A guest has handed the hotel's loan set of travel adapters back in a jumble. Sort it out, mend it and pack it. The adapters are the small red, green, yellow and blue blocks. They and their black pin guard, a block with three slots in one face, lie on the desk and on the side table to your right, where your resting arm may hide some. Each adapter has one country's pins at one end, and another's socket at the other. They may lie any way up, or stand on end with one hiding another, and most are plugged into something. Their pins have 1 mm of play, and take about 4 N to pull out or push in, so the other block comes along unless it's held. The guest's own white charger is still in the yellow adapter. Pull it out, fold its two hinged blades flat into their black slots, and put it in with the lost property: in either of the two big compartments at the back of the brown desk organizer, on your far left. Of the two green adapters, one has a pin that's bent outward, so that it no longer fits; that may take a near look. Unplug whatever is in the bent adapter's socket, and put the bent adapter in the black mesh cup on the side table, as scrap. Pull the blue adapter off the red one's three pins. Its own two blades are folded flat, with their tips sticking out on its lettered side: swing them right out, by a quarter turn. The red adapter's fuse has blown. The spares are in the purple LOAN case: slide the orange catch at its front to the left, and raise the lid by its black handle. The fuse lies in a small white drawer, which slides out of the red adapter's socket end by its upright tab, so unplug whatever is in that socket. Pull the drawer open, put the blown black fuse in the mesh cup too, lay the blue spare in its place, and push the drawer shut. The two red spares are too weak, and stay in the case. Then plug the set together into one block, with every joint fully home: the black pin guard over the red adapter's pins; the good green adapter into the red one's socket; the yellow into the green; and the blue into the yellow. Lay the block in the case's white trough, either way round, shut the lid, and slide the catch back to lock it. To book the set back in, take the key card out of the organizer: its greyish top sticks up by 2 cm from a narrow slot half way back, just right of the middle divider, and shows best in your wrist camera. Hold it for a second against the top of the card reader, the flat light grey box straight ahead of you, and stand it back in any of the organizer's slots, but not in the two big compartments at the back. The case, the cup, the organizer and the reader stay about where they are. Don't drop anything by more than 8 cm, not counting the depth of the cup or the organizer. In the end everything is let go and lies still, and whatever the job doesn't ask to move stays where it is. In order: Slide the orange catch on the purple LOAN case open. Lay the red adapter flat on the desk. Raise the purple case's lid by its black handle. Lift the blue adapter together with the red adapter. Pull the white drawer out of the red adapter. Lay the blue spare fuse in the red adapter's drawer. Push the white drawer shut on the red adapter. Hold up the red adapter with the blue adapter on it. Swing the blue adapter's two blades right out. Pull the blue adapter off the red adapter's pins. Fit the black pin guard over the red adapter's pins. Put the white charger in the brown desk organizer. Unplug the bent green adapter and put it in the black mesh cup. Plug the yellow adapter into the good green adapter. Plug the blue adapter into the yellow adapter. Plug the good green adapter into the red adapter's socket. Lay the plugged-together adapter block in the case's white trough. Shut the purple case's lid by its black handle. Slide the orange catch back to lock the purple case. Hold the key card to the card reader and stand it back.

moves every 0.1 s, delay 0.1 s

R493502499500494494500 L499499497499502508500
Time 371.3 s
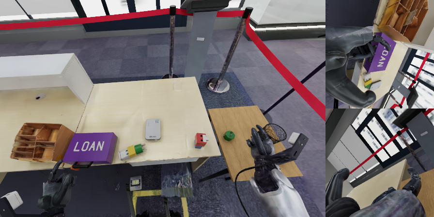C555 R597621309457486589567562542104e586602205 L408618268542478588575455452104e413597165

R486504498501489489500 L499498494498503516500
R484506497501487487493 L497497492498503519500e498496491
R484506497500486486493 L498497492498504518500e503496490
R484505497500486486494 L499499492497503517500
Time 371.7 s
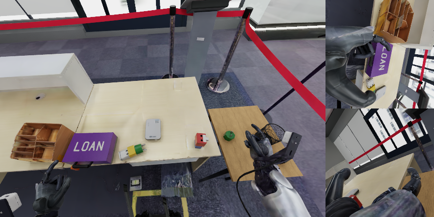C555 R590623308439494579568549555098e589601205 L408616266550492586582474449104e411596163

R484504497501487486500 L499499492498503518500
R484504498501487487500 L498499493498504518500
R484504498501486487500 L498499493498504518500e501496492
R485504498501486486493 L497500495497504519500e505498494
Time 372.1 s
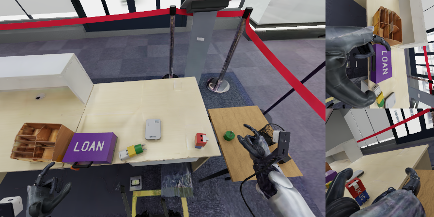C555 R583625307425507566563535569095e594599206 L407616263555509583583496445104e409594160

R485504498501487486493 L499503497497503517500
R484504499501487487495e505497507 L498503499498503518500
R484504499501486487500 L497504501498504519500
R485503499502487487495 L497505501498504518500e499500502
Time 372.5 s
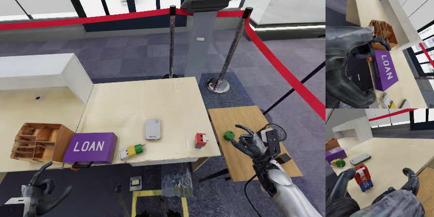C555 R576627306416522550554522581085e597597209 L407617262554527580579515441104e408594159

R484503499502487487500 L496504502498504518500e502501502
R484503498501487487500 L498505503498503517500
R484503498501487486500 L498505503498503518500
R484503499501486486500 L497504504498503519500
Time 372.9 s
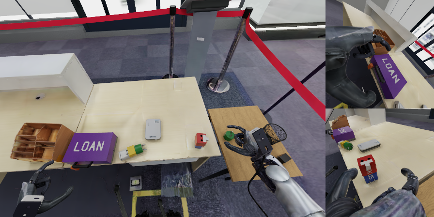C555 R569629304414538534540511591080e600595212 L406619263549544575569534436104e406594160

R483503499501486487500 L497505504498504518500
R484503500502487487500 L496505504498504518500e500502504
R484503499502487487500 L496505504498503519500e503503504
R484502499501486487500 L499505505498503517500
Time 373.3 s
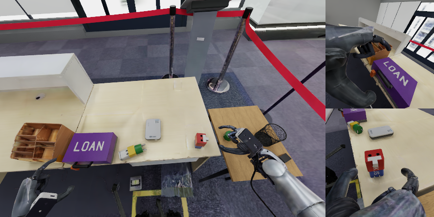C555 R562631303417552519525504597080e602593216 L405621264540558572555547431104e404594161

R484502499501486487500 L498505506498504517500
R491500501501492492500 L497505506499504518500
R498499502 L496506506499503519500e500503506
L497506507498503519500e502504507
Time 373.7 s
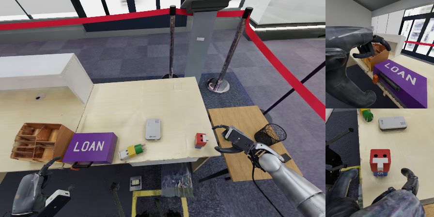C555 R557632303423563508510501599080e603590220 L404624266526569568538558427104e402594163

L498507508498503517500
L497508511498504517500
L496510513498504518500
L496511515499504519500
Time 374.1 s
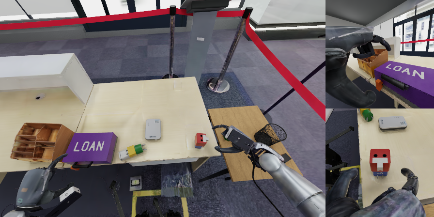C555 R557632303423563508510501599080e603590221 L403628270508577564514562423104e401595167

L497511515499503518500
L496509514499503517500
L497508512499503514500
L497507511499502511500
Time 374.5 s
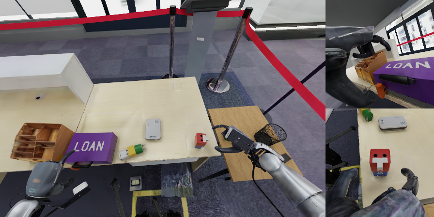C555 R557632303423563508510501599080e603590221 L402633275492578562495562421104e399596173

L498503507499501506500e484496508
L498502505499501505500e480494507
L494502505500501507500
L496503506500501506500
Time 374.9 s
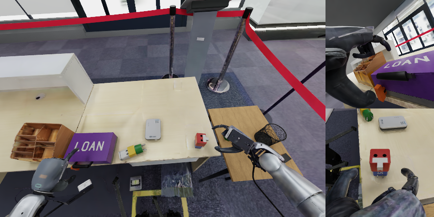C555 R557632303423563508510501599080e603590221 L401635277486578561488560421104e394595176

L499503505500501505500e486495508
L498502505500501505500e482493509
L494501505500501506500
L496501505500501506500
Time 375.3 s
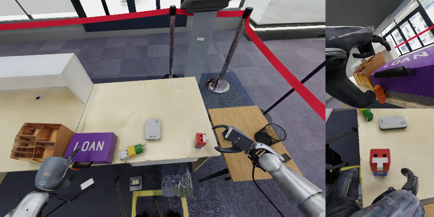C555 R557632303423563508510501599080e603590221 L401636278482577561484559421104e391594179

L499502503499500503500e487494508
L498500502e487494506
L494498502
L498499501
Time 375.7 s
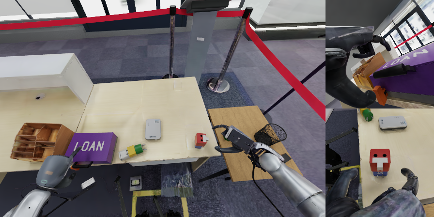C555 R557632303423563508510501599080e603590221 L401637279480577560481557420104e388592181

hold
hold
R490508501 L499505508
R480515503501501500500 L499510515
R476515503 L501510519
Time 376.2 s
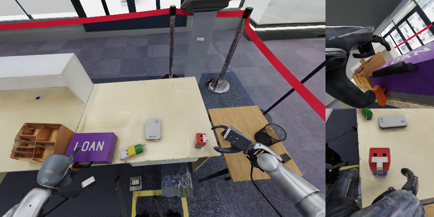C555 R556634303423564508511500599080e601591222 L400638281479577560481557420104e388592183

R480513502 L502509519e496499526
R483512502 L497504512e488493520
R484510502 L484496508
R487506502 L487497503
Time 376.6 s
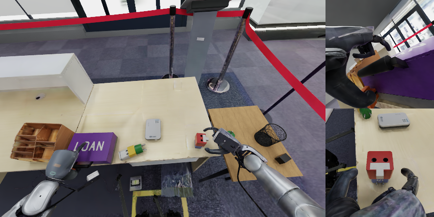C555 R548640304423564509511500599080e594594224 L399641286480577560482557420104e386592190

R493502502 L491500500
R498500501 L491500500e489493505
L490500500e488492506
L491497502
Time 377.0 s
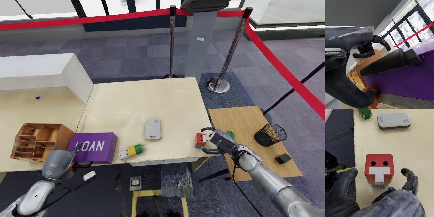C555 R546641304423563509511500599080e591594225 L396642286480578560482557420104e384591191

L493498502
L495499500
L494499500
L494499500
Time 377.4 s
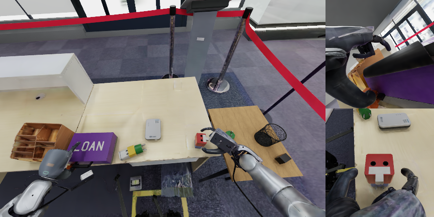C555 R546641304423563509511500599080e591594225 L394641286480577560481557420104e382589192

L494500500
L495500500e494495504
R499500500500500501491 L497500501e494495504
R499500500500500501491 L497497502
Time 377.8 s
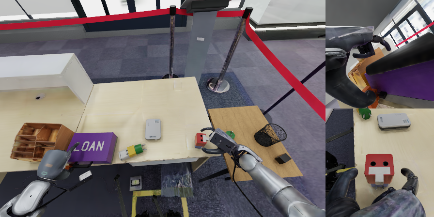C555 R546641304423563509511500599075e591594225 L392642286480577560481557420104e381588193

R500500500500500500481 L499498501
R501500500500500500481
R501500500500500500481
R501500500500500500481
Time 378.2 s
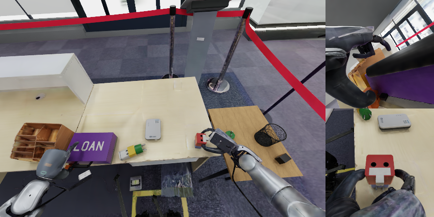C555 R546641304423563509511500599050e591594225 L392641286480577560481557420104e380588193

R501500500500500500481
R501500500500500500491
R500500500500500500491
R500500500500500500491
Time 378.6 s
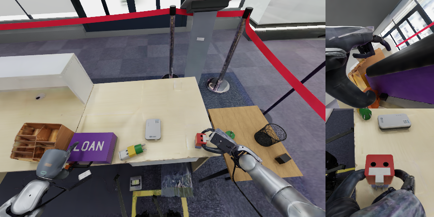C555 R546641304423563509511500599048e592594225 L392641286480577560481557420104e380587193

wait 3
R500485500 L502494492
R500470500500500499490 L505489484
R501469500 L504490482
R500482498500499492490 L495486482496500499491
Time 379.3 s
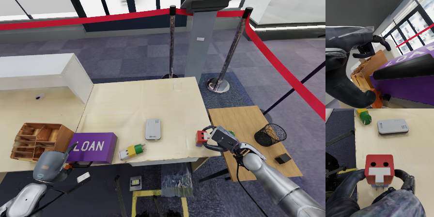C555 R546634305423563509511500599048e596593223 L393638283480577561482558421104e377586190

R499490497500498485490 L486480481494499496491
R497492496500497482490 L486480483492499495481
R497493497500498481490 L492485484490498494481
R496493498500498481490 L503489487490498493481
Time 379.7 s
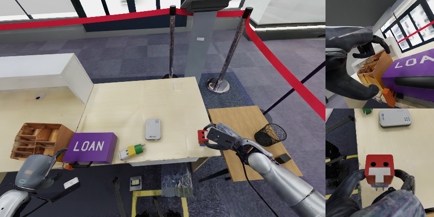C555 R546630304439579507509499600048e602590222 L390631277485583553489552415081e370578184

R496495498500497481490 L510493487490498493481
R496496498501497482490 L519496489490498493481
R496496498501498482490 L525499490491498493481
R496498498500498484490 L532503492492498493488
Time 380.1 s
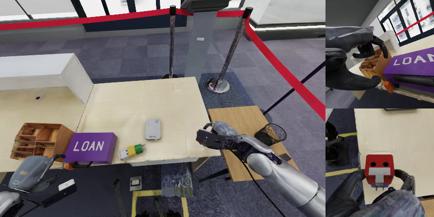C555 R545629302467594505506497600048e603588225 L397628271493592538498538408042e368575182

R496498499500498486490 L536507494493498494500
R495499499500498488490 L533506497495499494500
R494500499500498486490 L519502500498499496500
R495502499500498483490 L506499502e508508497
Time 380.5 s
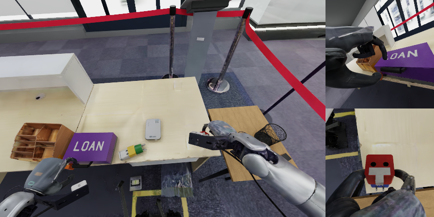C555 R545629302485599504503497600048e602587228 L407631269499595531502531405038e371579182

R493502499501497482490 L501499501e506506496
R493504499501497482490e479508506 L502502499
R492505498500497482490e475511504 L502501499
R492508496499498483490
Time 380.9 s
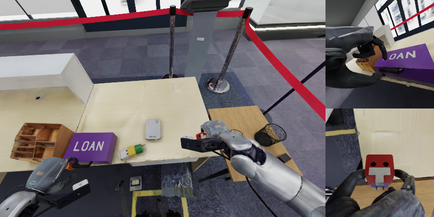C555 R544631301516599504499496600048e594589232 L408630269499595531503531405038e373580181

R492509497499498482490
R492511497499498482490e466514497
R491513496499498483490
R492514495499498483490 Le505504496
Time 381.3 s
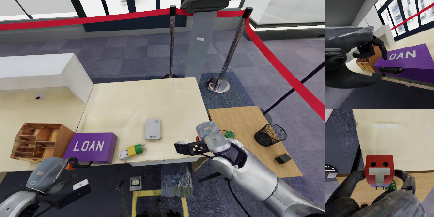C555 R543636301543590504496498600048e583593232 L408630270499595531503531405038e373581181

R493515497500498483490 Le505504495
R492516497499498483490 L502502498
R493517497499498490490
R493514499500499497490
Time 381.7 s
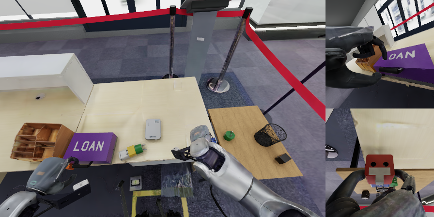C555 R542642300561579505493499600048e575594232 L408630270499595531503531405038e374581181

R498512500e488505493
R498506500e489506491
R496507497
R497507499
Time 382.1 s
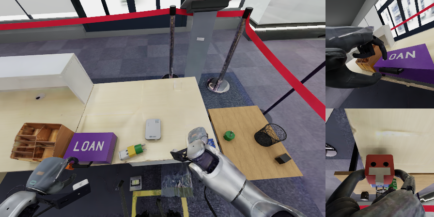C555 R542646300563578505493500600048e570596230 L408630270499595531503531405038e374582180

R498507499
R498505499
R498505499
R498505500 Le504503497
